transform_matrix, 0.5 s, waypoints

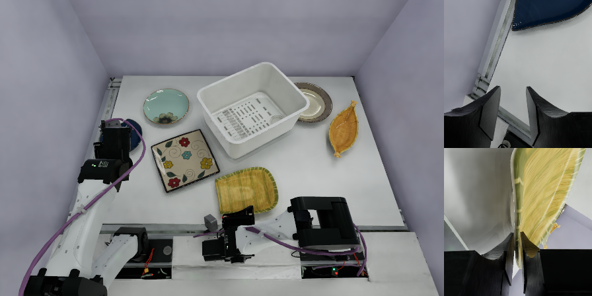R 124 -49 24, 81 -7 -59, 59 8 80, 7. L 227 395 161, 52 54 -66, 36 -84 -40, 34. Camera -115 46 863, 50 -1 -87, -1 -100 0
right matrix: 0.006 0.593 0.805 0.124 0.995 0.079 -0.066 -0.049 -0.103 0.801 -0.590 0.024; gripper: 0.007
left matrix: 0.776 0.365 0.515 0.227 0.033 -0.839 0.544 0.395 0.630 -0.405 -0.663 0.161; gripper: 0.034

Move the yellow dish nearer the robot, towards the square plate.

right matrix: 0.000 0.600 0.800 0.128 1.000 0.025 -0.019 -0.032 -0.031 0.800 -0.600 0.027; gripper: 0.027
left matrix: 0.762 0.388 0.519 0.229 0.048 -0.833 0.551 0.396 0.646 -0.395 -0.653 0.166
